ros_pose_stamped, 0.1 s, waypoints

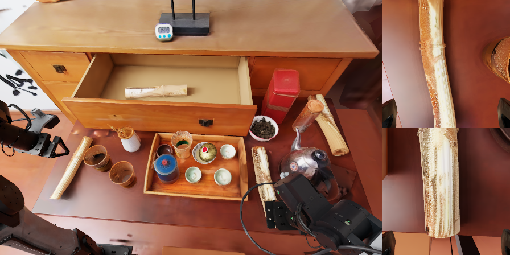R 150 -240 82, 31 -1 -95, 7 -100 3, 88. L 293 495 118, 21 -17 -96, -17 -98 13, 88. Camera 13 -1 698, 56 6 -83, 6 -100 -3
right_pose: {position: {x: 0.1498, y: -0.2400, z: 0.0816}, orientation: {x: 0.987, y: 0.036, z: 0.159, w: 0.009}}
right_gripper: {position: 0.0882}
left_pose: {position: {x: 0.2932, y: 0.4946, z: 0.1180}, orientation: {x: 0.988, y: -0.075, z: 0.113, w: 0.075}}
left_gripper: {position: 0.0877}

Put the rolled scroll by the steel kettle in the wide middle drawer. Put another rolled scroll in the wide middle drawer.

right_pose: {position: {x: 0.1556, y: -0.2357, z: 0.0876}, orientation: {x: 0.985, y: 0.033, z: 0.171, w: -0.004}}
right_gripper: {position: 0.0883}
left_pose: {position: {x: 0.2763, y: 0.5018, z: 0.1003}, orientation: {x: 0.991, y: -0.058, z: 0.089, w: 0.079}}
left_gripper: {position: 0.0885}
